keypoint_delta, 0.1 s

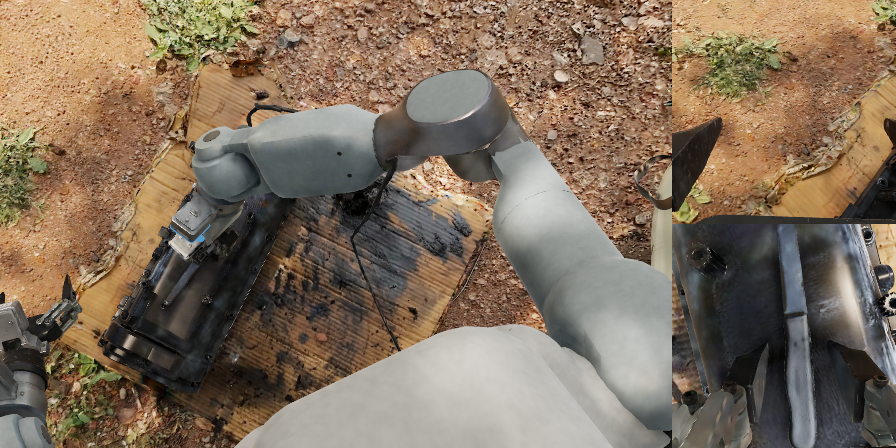R -228 1244 172, -26 92 -28, -78 -3 62, 40. L -462 1107 104, -19 60 78, 96 -4 27, 101. Camera 1341, 0 98 18, 100 0 0

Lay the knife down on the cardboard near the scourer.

R500500500504500497497500503 L500500500
